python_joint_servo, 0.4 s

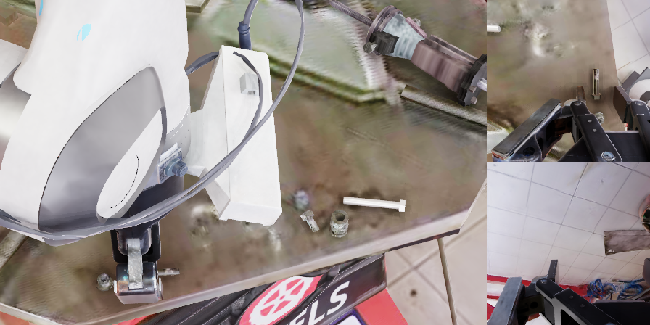R joints -1 -63 -9 -159 -5 126 -6, 351 -437 -99, 49 1 -87, 0 100 1, 88. L joints 22 -31 -16 -112 -7 82 -119, 374 368 15, 1 0 -100, -81 -59 -1, 36. Camera 13 55 810, 50 31 -81, 53 -85 1
right.servo_j([-0.021, -1.107, -0.159, -2.778, -0.085, 2.201, -0.102])
right.gripper.move(0.088)
left.servo_j([0.377, -0.544, -0.275, -1.953, -0.128, 1.429, -2.078])
left.gripper.move(0.036)

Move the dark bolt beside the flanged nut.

left.servo_j([0.379, -0.544, -0.275, -1.953, -0.133, 1.429, -2.078])
left.gripper.move(0.000)
